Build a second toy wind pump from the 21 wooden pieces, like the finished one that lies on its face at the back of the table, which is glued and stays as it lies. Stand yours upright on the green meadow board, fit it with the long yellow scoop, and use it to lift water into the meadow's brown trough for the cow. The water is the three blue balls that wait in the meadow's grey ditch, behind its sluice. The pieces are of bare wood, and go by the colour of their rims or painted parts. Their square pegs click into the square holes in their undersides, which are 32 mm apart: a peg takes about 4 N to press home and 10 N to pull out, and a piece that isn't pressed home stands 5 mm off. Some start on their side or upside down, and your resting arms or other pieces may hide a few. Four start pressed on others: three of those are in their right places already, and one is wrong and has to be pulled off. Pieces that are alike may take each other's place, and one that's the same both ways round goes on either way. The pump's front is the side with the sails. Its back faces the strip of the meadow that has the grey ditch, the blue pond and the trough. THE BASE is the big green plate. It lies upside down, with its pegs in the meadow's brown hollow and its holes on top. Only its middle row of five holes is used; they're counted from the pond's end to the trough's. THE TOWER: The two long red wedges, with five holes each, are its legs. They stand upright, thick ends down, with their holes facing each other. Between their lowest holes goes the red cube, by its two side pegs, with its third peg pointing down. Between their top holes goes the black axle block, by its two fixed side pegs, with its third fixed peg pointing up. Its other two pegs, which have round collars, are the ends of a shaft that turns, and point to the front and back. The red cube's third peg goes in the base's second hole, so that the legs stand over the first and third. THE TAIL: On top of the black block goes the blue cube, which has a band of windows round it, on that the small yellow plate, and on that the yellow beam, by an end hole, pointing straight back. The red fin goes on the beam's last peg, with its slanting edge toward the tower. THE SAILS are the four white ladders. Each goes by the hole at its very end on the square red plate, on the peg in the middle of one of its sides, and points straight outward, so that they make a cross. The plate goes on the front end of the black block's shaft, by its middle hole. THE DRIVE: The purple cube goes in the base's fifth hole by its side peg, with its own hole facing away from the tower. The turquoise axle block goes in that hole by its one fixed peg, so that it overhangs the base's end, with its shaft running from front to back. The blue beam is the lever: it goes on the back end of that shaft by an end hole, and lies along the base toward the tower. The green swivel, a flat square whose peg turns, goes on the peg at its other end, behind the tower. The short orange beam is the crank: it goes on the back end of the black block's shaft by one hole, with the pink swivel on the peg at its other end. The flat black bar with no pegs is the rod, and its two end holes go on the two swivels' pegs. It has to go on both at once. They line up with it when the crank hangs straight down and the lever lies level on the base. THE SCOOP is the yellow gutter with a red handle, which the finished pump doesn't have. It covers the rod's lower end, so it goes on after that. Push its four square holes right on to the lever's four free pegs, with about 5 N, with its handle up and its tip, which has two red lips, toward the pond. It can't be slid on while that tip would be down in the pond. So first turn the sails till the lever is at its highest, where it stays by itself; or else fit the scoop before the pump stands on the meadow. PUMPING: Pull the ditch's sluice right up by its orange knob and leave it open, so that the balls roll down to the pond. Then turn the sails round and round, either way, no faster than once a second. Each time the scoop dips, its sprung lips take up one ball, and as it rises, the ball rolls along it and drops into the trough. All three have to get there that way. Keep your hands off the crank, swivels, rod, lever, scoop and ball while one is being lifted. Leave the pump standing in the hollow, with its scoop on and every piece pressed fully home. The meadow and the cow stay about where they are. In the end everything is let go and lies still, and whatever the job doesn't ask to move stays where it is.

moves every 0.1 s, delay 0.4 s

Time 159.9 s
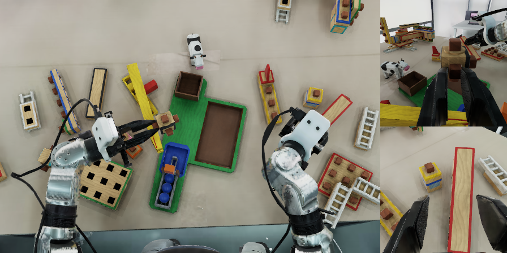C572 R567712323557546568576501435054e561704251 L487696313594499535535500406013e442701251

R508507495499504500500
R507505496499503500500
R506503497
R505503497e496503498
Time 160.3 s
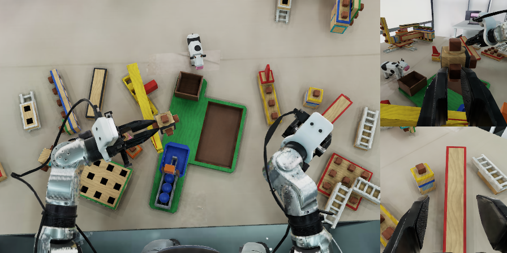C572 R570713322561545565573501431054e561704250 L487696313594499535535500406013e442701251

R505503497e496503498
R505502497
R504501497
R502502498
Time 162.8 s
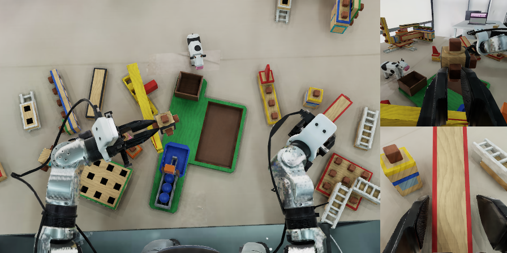C572 R576725325564545562569500428054e558706250 L487696313594499535535500406013e442701251

R498499502
hold
hold
hold
hold
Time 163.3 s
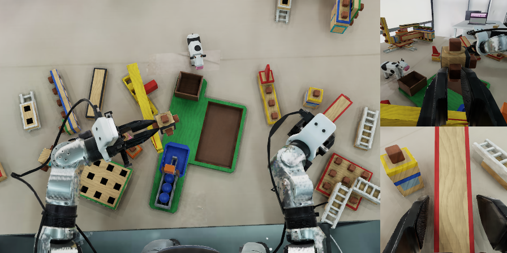C572 R576725325564545562569500428054e558706251 L487696313594499535535500406013e442701251

R500500500500500500460
R500500500500500500460
R500500500500500500460
R500500500500500500469
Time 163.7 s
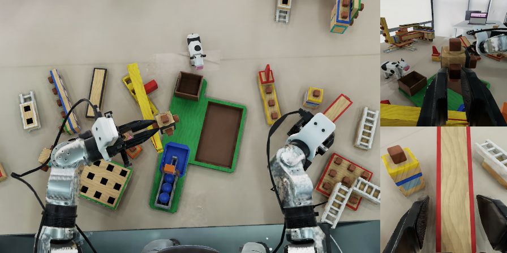C572 R576725326564545562570500428054e558705251 L487696313594499535535500406013e442701251

R500500500500500500469
R500500500500500500469
R499485499501499501490 L500500499501500500490
R498471499501497502490 L500500498503500500490
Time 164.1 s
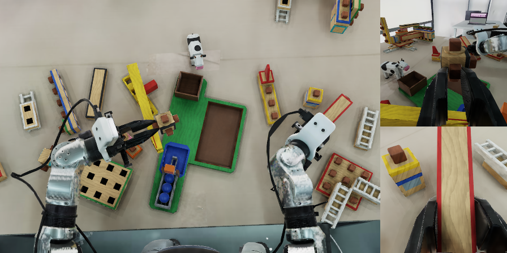C572 R576725326564545562570500428031e558705251 L487696313594499535535500406013e442701251

R494464498504491506490 L500500496506500501490
R492467496505487510490 L501499496507500501490
R488473495507483512490 L501499495508499502490
R486477496507482513490 L501499494508499502490
R485479495507481513490 L501499494509499502490
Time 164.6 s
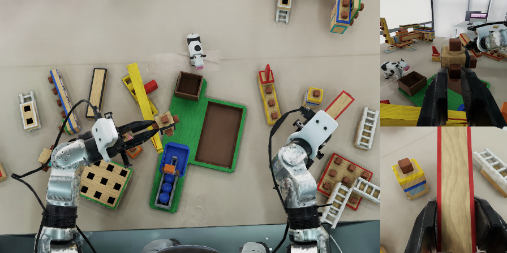C572 R575719326562545565572502430031e560705250 L487696313594498535535501406013e442702250

R485479496508481514490 L501498495509499502490
R486480495508481514490 L501499494510499502490
R487480495508482514490 L501499493510499502490
R487479494508482514490 L501499493510499502490
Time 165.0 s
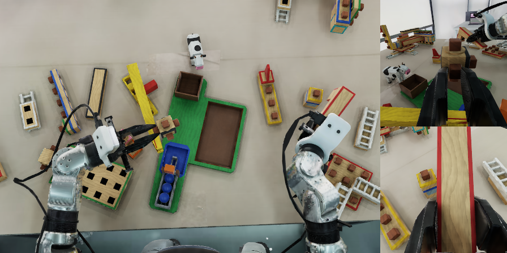C572 R572710323542547578583515446031e566703245 L488697311594496535535510407013e442703248

R487479494508482514490 L501499494511500502490
R486479494508482513490 L501500494511500502490
R486480494508482513490 L501501493510499502490
R487481493507482513490 L500502493509499503490
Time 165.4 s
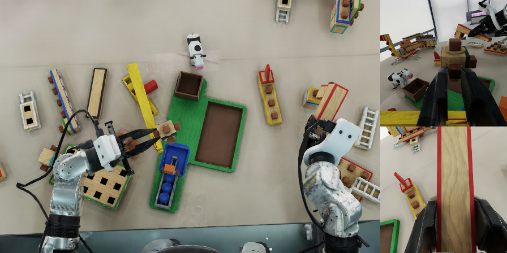C572 R568704320516545588589532467031e571700240 L488697309593494535536520409013e443704246

R486481493507482514490 L501500493510499503490
R484482494507482514490 L502499493510499502490
R482483494507482514490 L502500493510499502490
R479483494507483513490 L502500493510499502490
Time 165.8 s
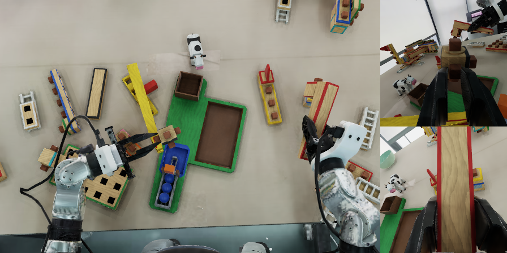C572 R563698318489538592588547491031e574698237 L488697306593492535535532412013e444706244

R476483495507483513490 L501500493510499502490
R471483496507482514490 L501501493510499502490
R468486496507481514490 L501501493510499502490
R466487496507482514490 L501502493509499502490
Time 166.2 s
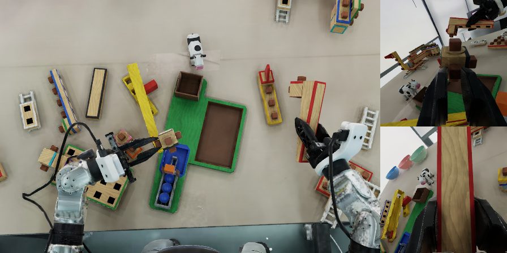C572 R557693315463527589579560514031e576696236 L489696304593490535535542417013e445707242

R466489497506482513490 L501502493509499502490
R465489497506482513490 L502502494509499502490
R465489498506482512490 L502502494509499502490
R464490497506482513490 L502502494508499502490
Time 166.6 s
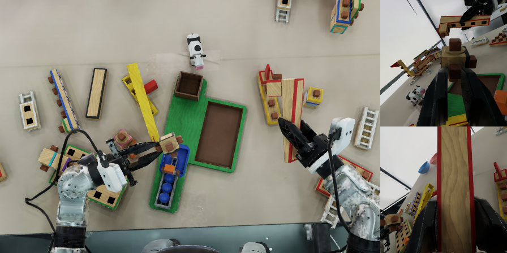C572 R547688314441512580563569536031e575696239 L489696302593488534535553423013e446708241

R465489498506483513490 L502502494508499502490
R465490497506483513490 L503502494508499502490
R465490498506482512490 L503502494507499502490
R464490498506482512490 L504502495506499502490
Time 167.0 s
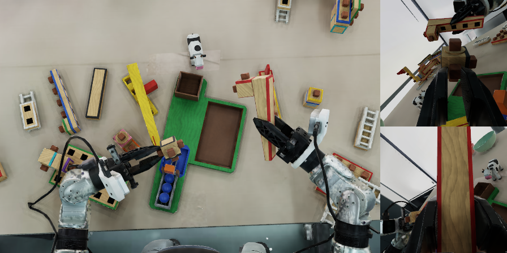C572 R536685313425498567545573552031e573698244 L490696300593487533534562429013e447709240

R466491498506483512490 L505502496506500502490
R479494498504489509490 L504501497504500501490
R483495498503491507490 L505501498503500501490
R483494498503492507490 L506501500503500500490
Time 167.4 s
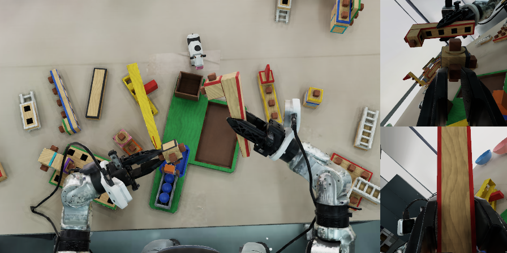C572 R522681313413480545517573567031e567699253 L491696298593485533533570437013e448709239

R481493498503491508490 L508500499503500501490
R489495499502494506490 L506500500
R492496499502496504490 L506500500
R493495498502498503490 L506501500
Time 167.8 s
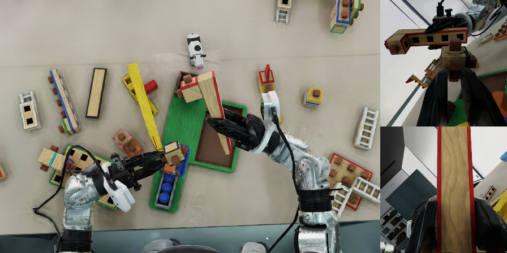C572 R513680313410469530500570571031e562699259 L492696297593485532533573440013e449710239

R492495498501498504490 L506500500
R493494498501498504490 L506500500
R492494498502497503490 L506500500
R493494499502497503490 L506500500
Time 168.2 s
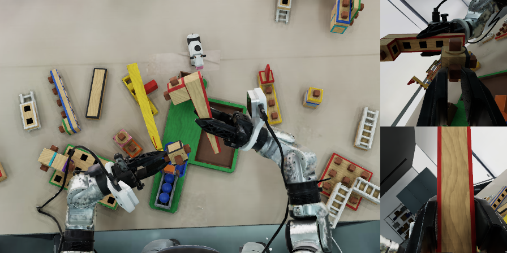C572 R508680312409465523492568573031e558699262 L493696297593485533532575442013e450710239

R493495499501498503490 L506500501
R496496499501499503490 L505500500
R499495499 L504500500
R501495500 L503500499
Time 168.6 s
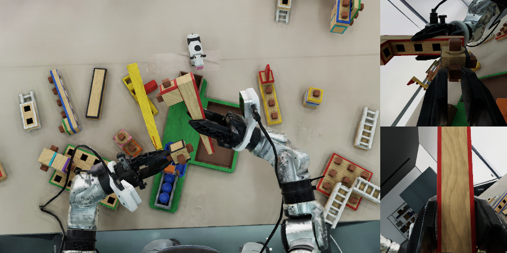C572 R505680312409463520488567573031e556699262 L495696298593485533532575442013e450710240

R501495500 L503500499
R501495500 L503500499
R501495500 L503501499
R501495500 L502500499
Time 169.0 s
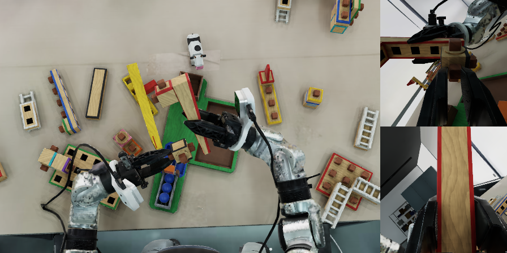C572 R503680311409462519487567573031e555699263 L495696298593485533532575442013e451710240

R501496500
R501497500
R501498500
hold
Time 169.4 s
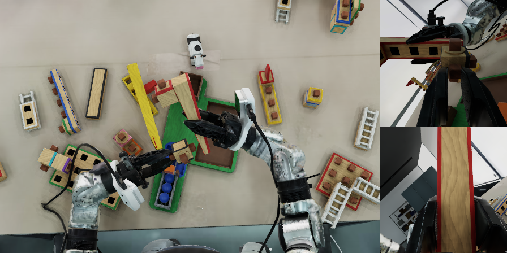C572 R503679311410462518487566574031e555699263 L496696298593485532532575442013e451711240

hold
hold
hold
L502500501501500499490
